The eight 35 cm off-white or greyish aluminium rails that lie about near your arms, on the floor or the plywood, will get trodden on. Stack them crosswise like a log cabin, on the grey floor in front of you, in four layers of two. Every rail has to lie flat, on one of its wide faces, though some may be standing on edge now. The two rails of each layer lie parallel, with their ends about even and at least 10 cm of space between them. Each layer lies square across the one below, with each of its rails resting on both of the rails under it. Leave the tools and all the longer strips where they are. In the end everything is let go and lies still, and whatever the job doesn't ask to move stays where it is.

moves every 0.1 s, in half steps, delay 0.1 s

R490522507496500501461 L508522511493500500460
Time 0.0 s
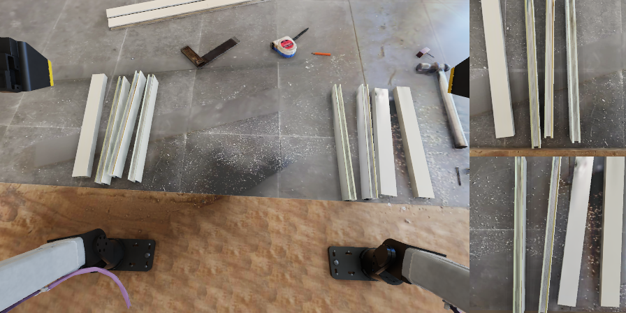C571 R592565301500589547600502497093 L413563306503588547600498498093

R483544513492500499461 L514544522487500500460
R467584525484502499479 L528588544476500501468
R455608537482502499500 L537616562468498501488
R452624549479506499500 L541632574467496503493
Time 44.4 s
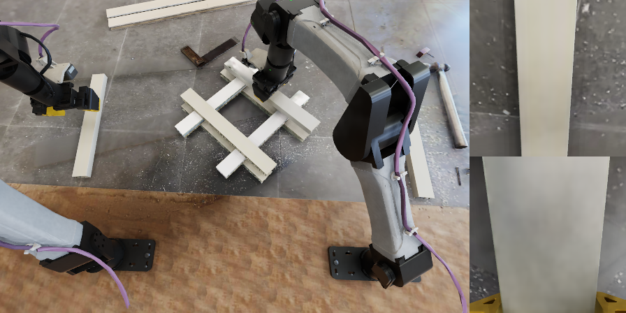C571 R523630347495600505571500570040 L385627331502599513599497511089

R482476509506498511490 L495508494496506501500
R482476509506498511490 L499510488493504500500
R482476509506498511490 L499510486492504499500
R484476509506500511490 L499510486492502499500
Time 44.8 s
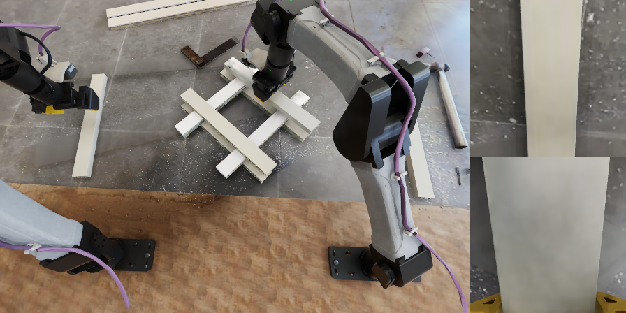C571 R523630347495600505571500570040 L384627332501599515599498510089

R484476509506500511490 L499510486492502499500
R484476509506500508490 L499510486492502499500
R484476509506500508490 L499510486492502499500
R486476511506500508490 L499510486492502499500
R488476511506500508490 L499510486492502499500
R487478510506500508490 L502510486493502498500
R487480510506500508490 L502508489493502498500
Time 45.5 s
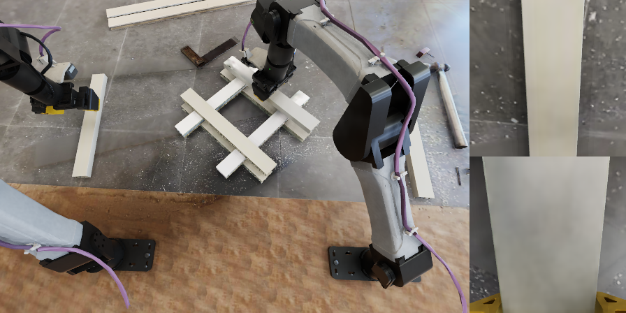C571 R523629347494600505571500570040 L384628332500599514600498510089

R487480510506500508490 L503504490
R489480508504500509490 L502502493
R489480508504500509490 L502502493
R488480507504500509490 L502502493
R486480508506500508490 L502500493
R486480508506500508490 L502500493
R488480507505500506490 L502500493
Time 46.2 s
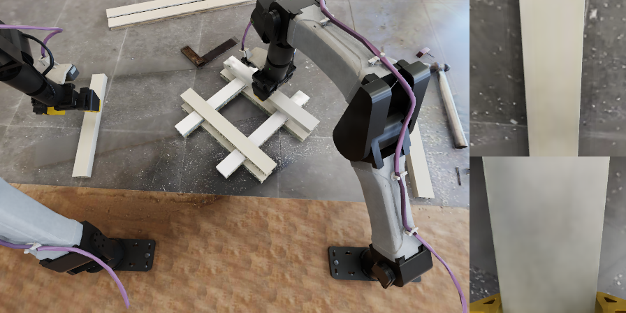C571 R523629348494600506571500570040 L384628331501599513600498509089

R489480506503500508490 L502500493
R489480506503500508490 L502500493
R490480507503500508490 L502500493
R488480507506500508490 L502500493
R487480510506500508490 L502500493
R488480507505500506490 L502500496
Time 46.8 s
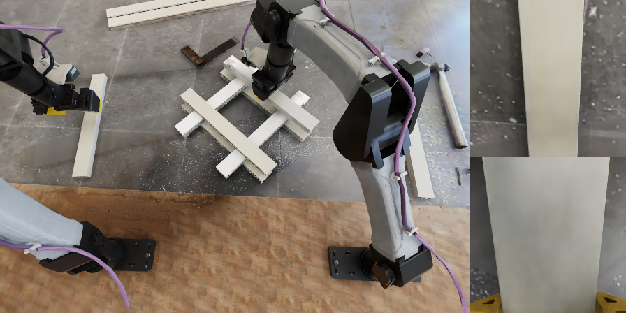C571 R523629348494600506571500570040 L384628331501599513600498509089

R489480506503500508490
R489480506503500508490
R487488510504500509490 L502518496
R483494511506500511490 L504536495497502500500
R481498512507500512490 L504554495
R480502510507500512490 L504564495
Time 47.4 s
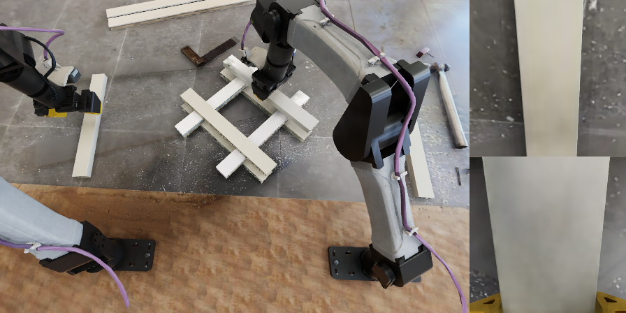C571 R522631348493600506571500570040 L385632329502600510600497509089

R482496509507500512490 L501556502503502500494
R485488507506500511490 L499542508507502502494
R488490504504500509490 L497528512507502502491
R488494504504500509490 L497524512507500502494
